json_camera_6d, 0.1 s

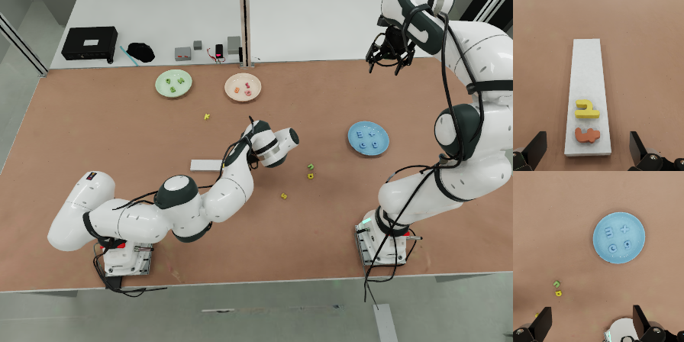R 465 -359 1044, -1 60 80, 99 13 -9, 89. L -101 -41 1313, -70 26 67, 8 -90 43, 89. Camera 1197, 0 -45 -89
{"right": {"position": [0.465, -0.359, 1.044], "rotation": [0.156, -0.787, 0.597, 0.988, 0.128, -0.088], "gripper": 0.089}, "left": {"position": [-0.101, -0.041, 1.313], "rotation": [-0.708, -0.354, -0.611, 0.079, -0.900, 0.429], "gripper": 0.089}}

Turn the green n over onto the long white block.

{"right": {"position": [0.440, -0.324, 1.065], "rotation": [0.240, -0.758, 0.607, 0.969, 0.220, -0.108], "gripper": 0.089}, "left": {"position": [-0.112, -0.048, 1.299], "rotation": [-0.717, -0.385, -0.581, 0.112, -0.887, 0.449], "gripper": 0.089}}
